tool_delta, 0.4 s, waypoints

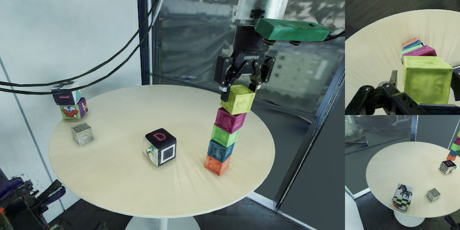R 170 180 416, -2 100 -2, -94 -3 -33, 76. Camera 429, 2 49 87, 100 -4 0

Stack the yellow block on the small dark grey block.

R498500504502499500441
